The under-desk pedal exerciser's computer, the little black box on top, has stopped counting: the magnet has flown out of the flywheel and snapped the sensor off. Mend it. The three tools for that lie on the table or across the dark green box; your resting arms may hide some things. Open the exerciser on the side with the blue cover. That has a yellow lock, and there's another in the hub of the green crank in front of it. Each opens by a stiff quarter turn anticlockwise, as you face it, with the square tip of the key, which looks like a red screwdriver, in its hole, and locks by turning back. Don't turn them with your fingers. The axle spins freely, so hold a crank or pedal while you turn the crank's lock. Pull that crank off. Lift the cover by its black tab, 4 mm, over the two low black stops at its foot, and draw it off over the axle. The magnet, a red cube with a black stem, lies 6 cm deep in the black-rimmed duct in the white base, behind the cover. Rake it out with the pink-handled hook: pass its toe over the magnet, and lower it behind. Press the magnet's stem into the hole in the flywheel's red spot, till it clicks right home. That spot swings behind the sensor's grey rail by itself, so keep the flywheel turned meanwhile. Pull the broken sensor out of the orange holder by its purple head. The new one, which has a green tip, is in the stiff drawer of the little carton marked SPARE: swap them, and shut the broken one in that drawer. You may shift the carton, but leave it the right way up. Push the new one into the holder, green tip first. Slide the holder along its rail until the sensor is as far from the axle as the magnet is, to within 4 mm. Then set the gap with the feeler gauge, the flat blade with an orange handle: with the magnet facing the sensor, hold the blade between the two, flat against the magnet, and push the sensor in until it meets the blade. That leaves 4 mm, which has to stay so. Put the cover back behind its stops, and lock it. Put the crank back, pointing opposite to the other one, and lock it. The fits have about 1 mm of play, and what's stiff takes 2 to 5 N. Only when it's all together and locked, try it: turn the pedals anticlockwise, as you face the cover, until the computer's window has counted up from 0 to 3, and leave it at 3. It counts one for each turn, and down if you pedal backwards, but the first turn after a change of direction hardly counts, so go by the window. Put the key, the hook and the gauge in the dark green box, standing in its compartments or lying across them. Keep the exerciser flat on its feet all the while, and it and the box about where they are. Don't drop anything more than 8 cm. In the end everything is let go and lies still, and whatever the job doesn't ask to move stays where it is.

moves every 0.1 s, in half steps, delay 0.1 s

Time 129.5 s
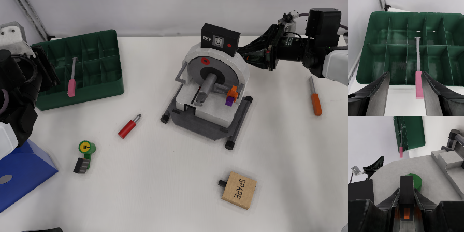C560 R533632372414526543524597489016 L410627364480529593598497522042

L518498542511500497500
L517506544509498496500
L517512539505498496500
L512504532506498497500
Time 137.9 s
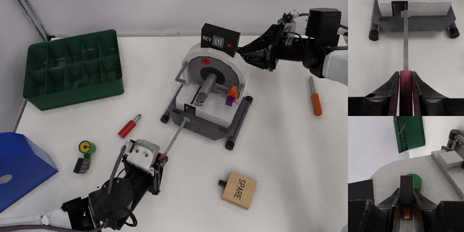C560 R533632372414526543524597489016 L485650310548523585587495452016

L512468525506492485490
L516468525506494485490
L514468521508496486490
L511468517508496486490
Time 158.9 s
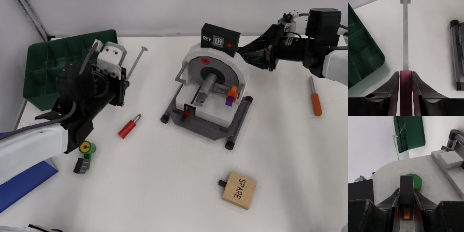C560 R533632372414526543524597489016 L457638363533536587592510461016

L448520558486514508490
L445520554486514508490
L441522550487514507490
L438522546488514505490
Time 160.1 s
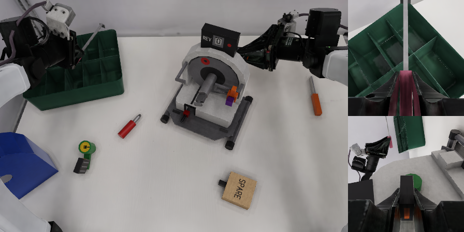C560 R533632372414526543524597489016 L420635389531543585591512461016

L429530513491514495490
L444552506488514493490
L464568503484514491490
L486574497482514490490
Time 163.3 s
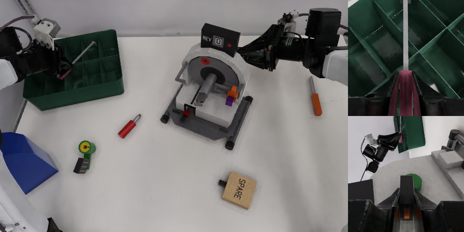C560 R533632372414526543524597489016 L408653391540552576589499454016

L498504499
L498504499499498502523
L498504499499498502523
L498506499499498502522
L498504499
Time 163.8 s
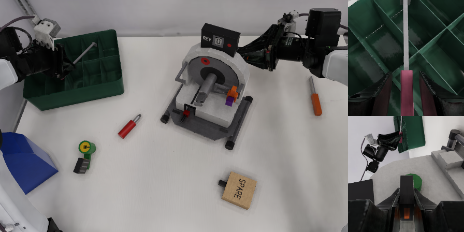C560 R533632372414526543524597489016 L408653391540552576589499454038

L498504499
L498504499
L498504499
L498504499
L498504499
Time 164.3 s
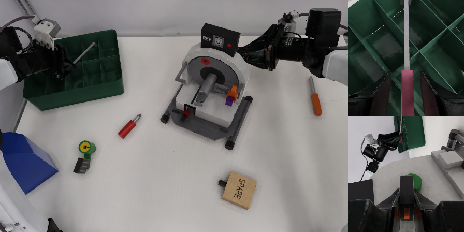C560 R533632372414526543524597489016 L408653391539552576589500455038

L501504498
L501504498
hold
hold
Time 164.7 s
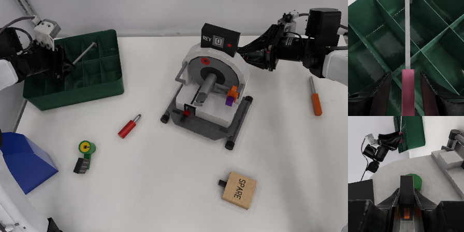C560 R533632372414526543524597489016 L408654391538553576589500455038

hold
L502468501506502501500
L504434502514502503500
L536412497518502505490
L569390490521502507490
L592396486521502507492
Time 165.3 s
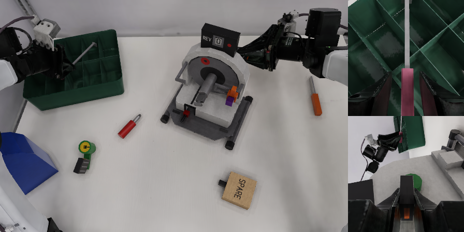C560 R533632372414526543524597489016 L409651389537552577589502455029

L605412487520502504500
L597442485515500501500
L582466479507496499500
L575470475507494499500
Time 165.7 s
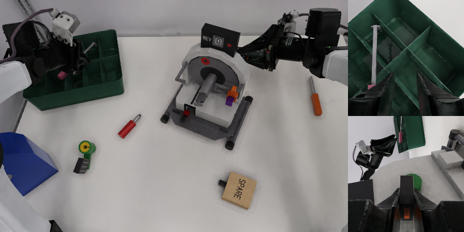C560 R533632372414526543524597489016 L428644386540549577586507450029

L575460475510492499500
L578452470514494496500
L581448469515494494500
L576452469515494494500
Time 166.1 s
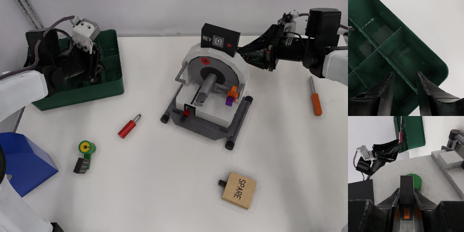C560 R533632372414526543524597489016 L441645380540549577586508450029

L570456463515492494500
L569458458515492493500
L568460455514492492500
L564458453515492490500
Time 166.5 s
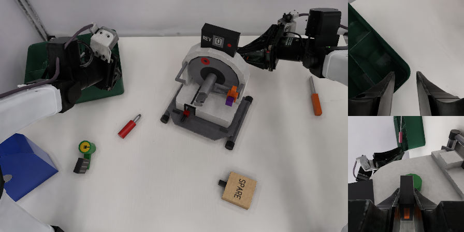C560 R533632372414526543524597489016 L453645371541548577586509449029

L563458455516492488500
L561462451516492488500
L562466449514492487500
L562468449514492487500
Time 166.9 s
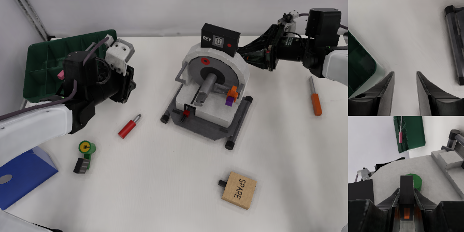C560 R533632372414526543524597489016 L462645363542546578585509449029

L562468449513492484500
L559470450513492484500
L559472450511492483500
L559474450511492483500
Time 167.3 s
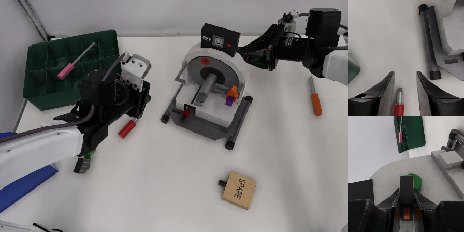C560 R533632372414526543524597489016 L474646351545543578584508447029

L557474447510490482500
L552476442511490481500
L548476442511490481500
L545484443510490478500
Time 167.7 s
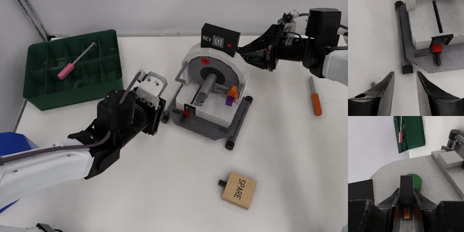C560 R533632372414526543524597489016 L484648340548541578584506446029

L544488449511490476500
L536490458509490475500
L531494490510488478500
L525498516508488481500
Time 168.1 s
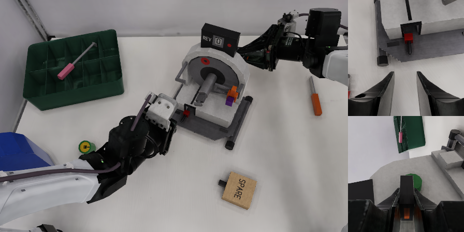C560 R533632372414526543524597489016 L491651330551537578583503445029

L522506530506488485500
L518502526505492487500
L518490526508494486500
L519480528508494486500
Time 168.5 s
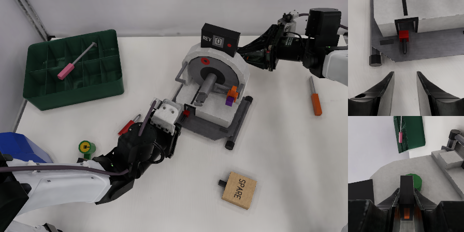C560 R533632372414526543524597489016 L492656332549536579585502447029

L519482528507494488500
L519486528506494489500
L519482531507494488500
L518480533507494488500
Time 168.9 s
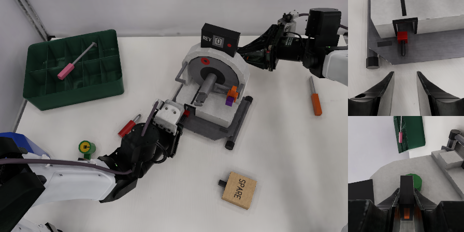C560 R533632372414526543524597489016 L493658333549536579585502447029

L517478532507494488500
L514474528507494488500
L511472526507494488500
L508472523507494488500
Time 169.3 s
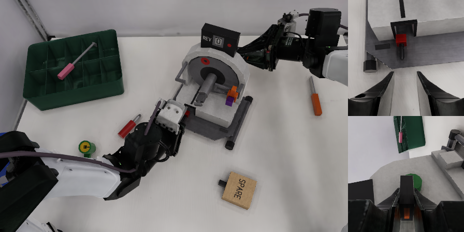C560 R533632372414526543524597489016 L494659334549535580585501447029

L508472523506494489500
L507474520506494489500
L507476520503494490500
L506478519505496491500
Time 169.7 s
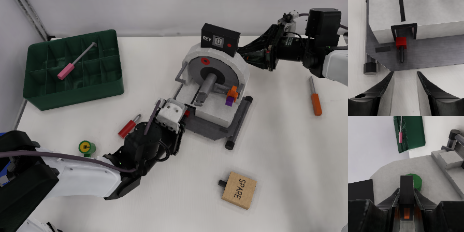C560 R533632372414526543524597489016 L495658335549533580585500448029

L502484513503496495500
L499494506
hold
hold
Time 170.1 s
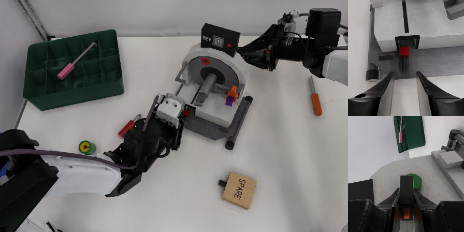C560 R533632372414526543524597489016 L495656337549531582586499449029

hold
L508510511
L512518525
L517522536
L517522539
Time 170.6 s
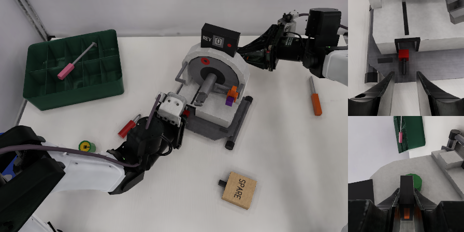C560 R533632372414526543524597489016 L496658340547532582587499450029

L519512536
L522506530502504496500
L518500517
L514498508
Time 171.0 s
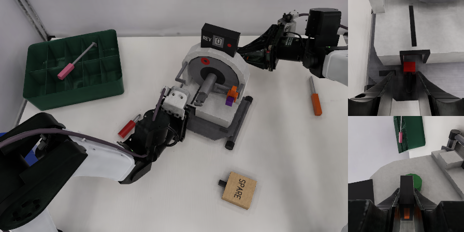C560 R533632372414526543524597489016 L498660346546531583588499452029

L509498500
L508502498
L508502498
L507502499
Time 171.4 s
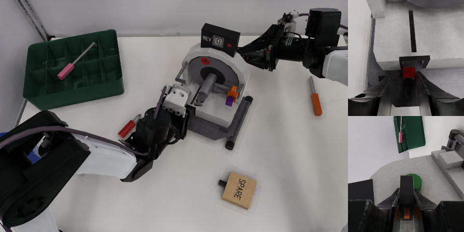C560 R533632372414526543524597489016 L499660346546531583588498452029

L507502499
L506502501
L504502500
hold
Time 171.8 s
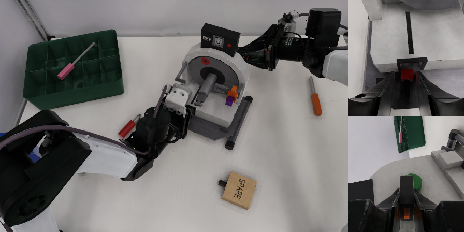C560 R533632372414526543524597489016 L500660347548530582587497450029

L500502500501500503472
L498502499501498503472
L497502501501498503482
L497502501501498503486
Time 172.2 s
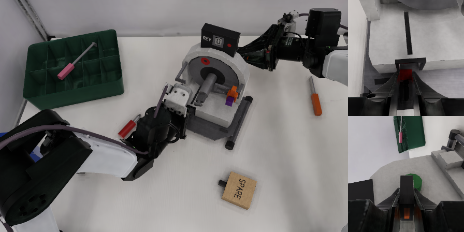C560 R533632372414526543524597489016 L500660347548530582587497450015

L498502499501500503486
L500502500501500503486
L492496486
L485490473
L472480448499500502490
L456472426497498501490
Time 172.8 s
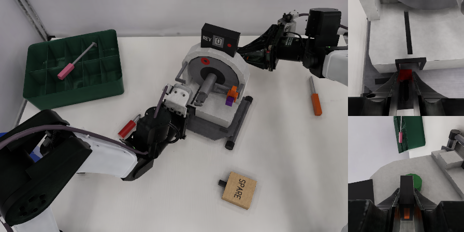C560 R533632372414526543524597489016 L499660345548531582586498450015

L460472435
L472480446491486500490
L479500454481476501490
L478522454470466504490
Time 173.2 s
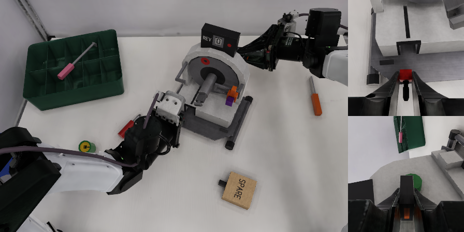C560 R533632372414526543524597489016 L496655337547531583587498452015

L478524456468458505490
L475512466470452504490
L472502469475448504490
L465492465481446506490
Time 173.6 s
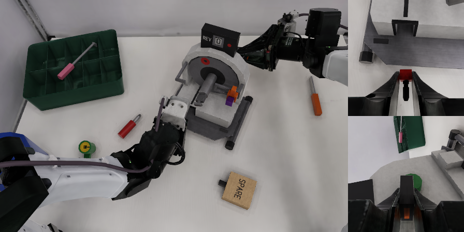C560 R533632372414526543524597489016 L496658332533544584594495466015

L458488464486446508490
L456488467488448509490
L456490469488450509490
L458498472485452506490
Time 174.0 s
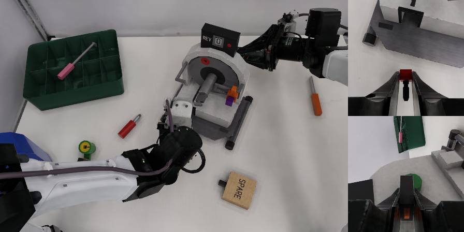C560 R533632372414526543524597489016 L496656327516550585599496485015

L463506473482454504490
L464516474479454505490
L464526469477456508490
L461526467478456511490
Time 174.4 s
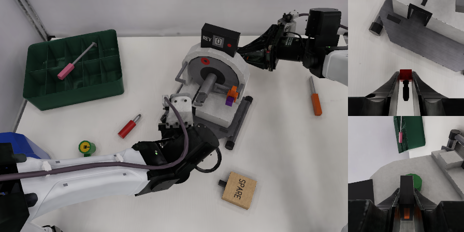C560 R533632372414526543524597489016 L496655326502557582600492503015

L456520464480456512490
L453510465484454512490
L448504465488452514490
L448502465489452512490
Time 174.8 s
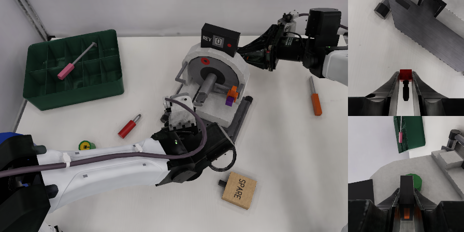C560 R533632372414526543524597489016 L496657322489565575597492521015

L448500467489450512490
L452504467485448510490
L456508467483446507490
L461512463479446505490
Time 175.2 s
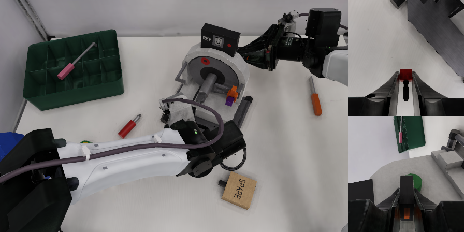C560 R533632372414526543524597489016 L496657321475569567590492542015

L460516457476446503490
L459512455475444504490
L456510455475442504490
L450516461479454514490
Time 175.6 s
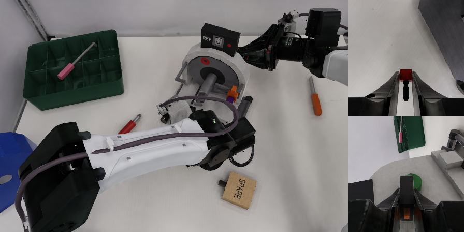C560 R533632372414526543524597489016 L498659318466577554578491562015

L444522465480466519490
L444522469485478524490
L448520474488484523490
L454514480489488519490
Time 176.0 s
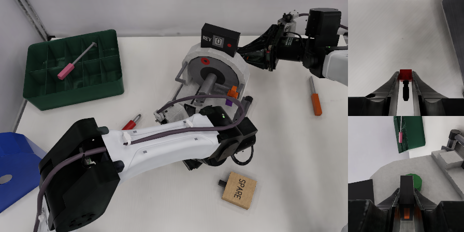C560 R533632372414526543524597489016 L496663315458579545570497571015

L458510481491488520490
L458510481491490520490
L457508483491490520490
L457504483492492519490
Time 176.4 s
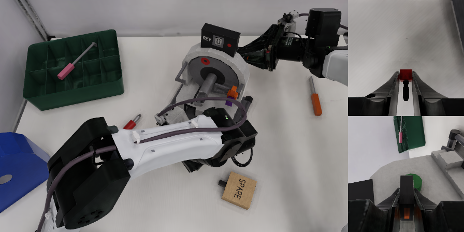C560 R533632372414526543524597489016 L495666314455579542569500573015

L459496484493494517490
L459494487493494517490
L459492487493494517490
L459492487493494517490
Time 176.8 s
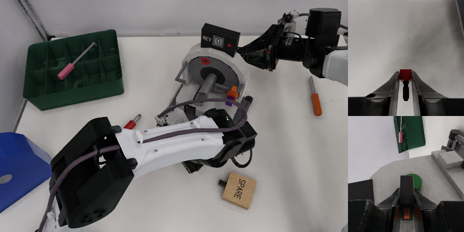C560 R533632372414526543524597489016 L495666314454579542568501573015

L462494486494496515490
L470494488495498513490
L478496490496498511490
L484498491498500508490
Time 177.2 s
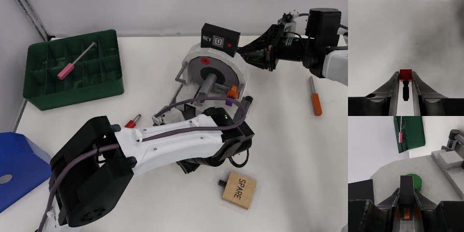C560 R533632372414526543524597489016 L491665313450577539566505575015

L491500495
hold
hold
hold
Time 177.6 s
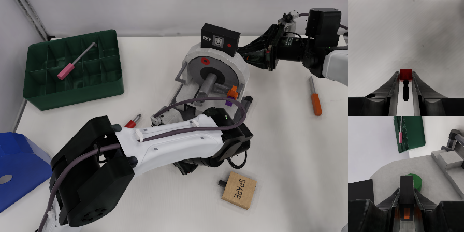C560 R533632372414526543524597489016 L490665312448577538566507575015

L496514500499502506490
L490530497498502512490
L489536496497502514490
L488536498497502514490
L494518499500502509490
L497506501
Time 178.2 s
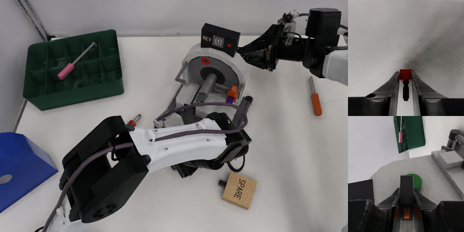C560 R533632372414526543524597489016 L488671311443574535565514575015

hold
hold
L499498502502502501514
L498498504502502501512
L499498502502502501511
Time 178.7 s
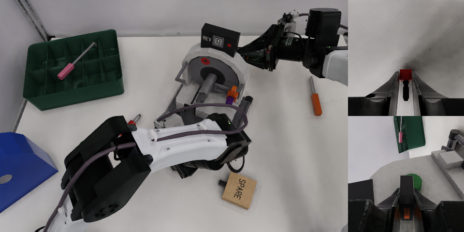C560 R533632372414526543524597489016 L488671312443574536565514575026

hold
hold
hold
hold
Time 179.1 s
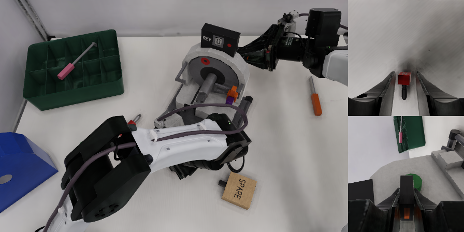C560 R533632372414526543524597489016 L488671312443574536565514575027

hold
L507470504505502491510
L516440509511502481510
L519430508506514476508
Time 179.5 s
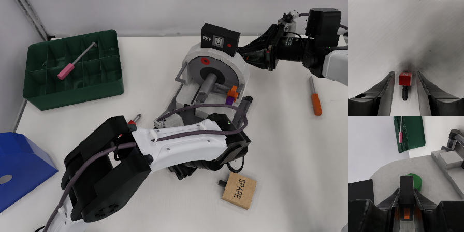C560 R533632372414526543524597489016 L488670312443573536565514575036

L523424508505528471500
L521442507498542474500
L520466504494552481500
L521484507493558485500
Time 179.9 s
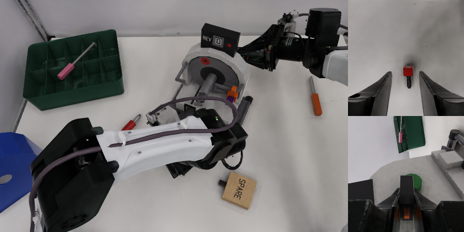C560 R533632372414526543524597489016 L487661311455578543576507565036

L523490508494562485500
L524486511497564485500
L526480514500564484500
L530478516500562484500
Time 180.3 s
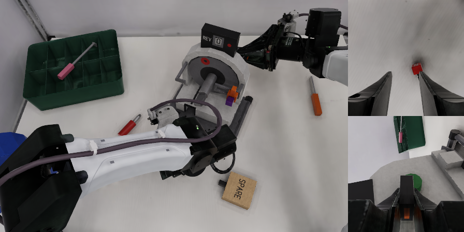C560 R533632372414526543524597489016 L485662310468580550590511541036

L530480516500562484500
L533484516497562485500
L534486512495564484500
L538484514495564484500
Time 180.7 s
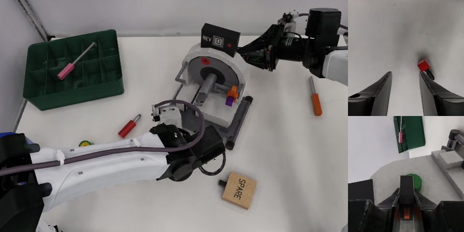C560 R533632372414526543524597489016 L484662310482582554598512515036

L539482512496566482500
L540480515501566482500
L540478515503566481500
L543476517506568481500
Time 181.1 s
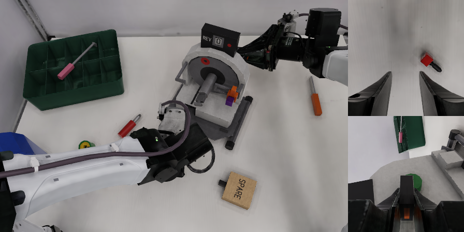C560 R533632372414526543524597489016 L484662309496584553599512488036

L545474518508568481500
L545474518507568479500
L545476518507568479500
L546476516505568478500
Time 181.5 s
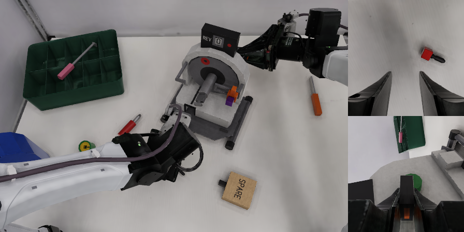C560 R533632372414526543524597489016 L483663309511585551592511461036

L548476517506570476500
L550472516509570475500
L550470516512570474500
L552466517517572473500
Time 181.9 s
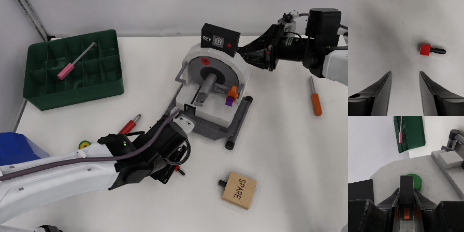C560 R533632372414526543524597489016 L483664309525586544578509438036

L552462517518572471500
L552464517518572471500
L554464518516572470500
L554468518515572469500
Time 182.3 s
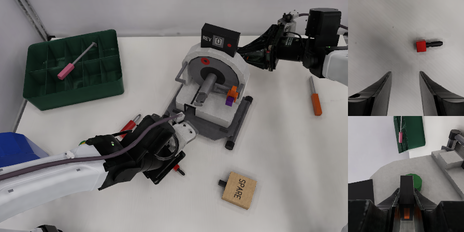C560 R533632372414526543524597489016 L484664309539585536559508419036

L551470514512572470500
L550472513511574467500
L551474512512574466500
L552474510513574464500
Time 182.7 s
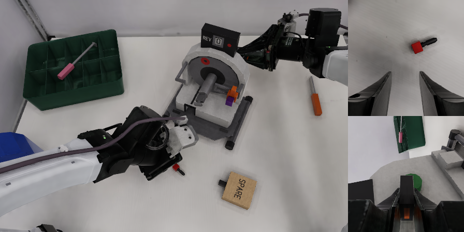C560 R533632372414526543524597489016 L484664310552582524536505407036

L552472510515574460500
L551468507515574460500
L550466509516572459500
L547468510511574463500
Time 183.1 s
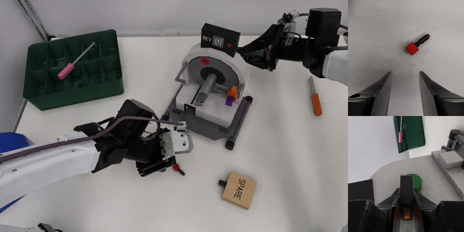C560 R533632372414526543524597489016 L485666309562578509510503401036

L547470510509574466500
L544470508506574469500
L539474499501574469500
L535474494497572464500
